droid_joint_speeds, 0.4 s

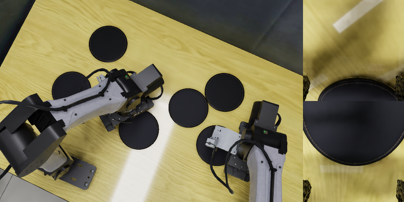R joints 6 84 48 -54 2 -85, 221 -211 41, -1 -4 -100, 100 2 -1, 94. L joints -29 91 48 -51 0 -83, 202 119 16, -6 3 -100, 81 -59 -6, 94. Camera 62 -20 1059, 19 8 -98, 40 -92 0

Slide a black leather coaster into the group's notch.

[-0.01, 0.04, -0.06, 0.09, 0.00, 0.02, 0.00, 0.01, 0.01, 0.00, 0.00, 0.01, 0.01, 0.00]
